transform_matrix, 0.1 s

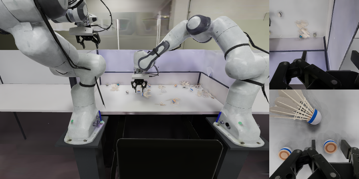R 457 104 14, 0 -3 -100, -3 100 -3, 55. L 344 444 388, 46 -1 -89, 2 100 0, 88. Camera -612 118 483, 92 2 -39, 2 -100 0
right matrix: -0.999 -0.032 -0.004 0.457 -0.032 0.999 -0.028 0.104 0.005 -0.028 -1.000 0.014; gripper: 0.055
left matrix: -0.888 0.016 0.459 0.344 0.015 1.000 -0.006 0.444 -0.459 0.001 -0.888 0.388; gripper: 0.088

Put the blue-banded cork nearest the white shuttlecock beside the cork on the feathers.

right matrix: -0.999 -0.032 0.005 0.459 -0.032 0.999 -0.006 0.109 -0.005 -0.007 -1.000 0.011; gripper: 0.054
